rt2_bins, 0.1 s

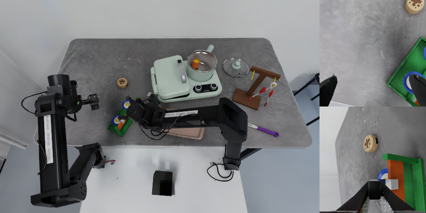R 242 136 141, 77 40 -50, -27 -51 -82, 11. L 181 340 219, 48 10 -87, 21 -98 1, 88. Camera -177 5 860, 49 2 -87, 2 -100 -1

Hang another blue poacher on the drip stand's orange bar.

0 128 128 128 128 127 128 138 128 128 128 128 128 128 0
